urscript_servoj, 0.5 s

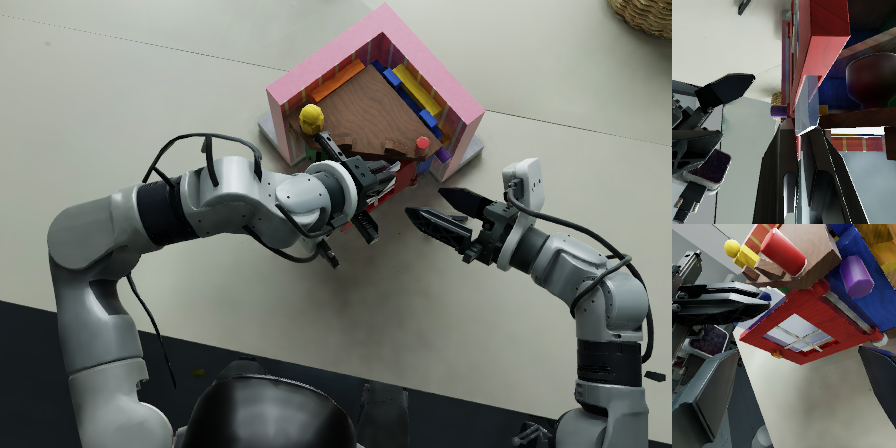R joints -41 -59 18 11 90 57 35, 322 -91 159, 35 90 -27, 55 -43 -72, 82. L joints -91 45 -62 -5 64 -48 -38, 340 -34 181, 56 -51 -66, 68 74 1, 4. Camera 77 -32 936, 25 5 -97, 20 -98 0
servoj([-0.7180, -1.0278, 0.3141, 0.1959, 1.5674, 0.9895, 0.6133]) # right
rq_move(3) # right
servoj([-1.5907, 0.7891, -1.0737, -0.0807, 1.1126, -0.8347, -0.6564]) # left
rq_move(243) # left

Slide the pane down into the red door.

rq_move(1) # right
servoj([-1.5939, 0.7913, -1.0746, -0.0820, 1.1124, -0.8323, -0.6556]) # left
rq_move(195) # left
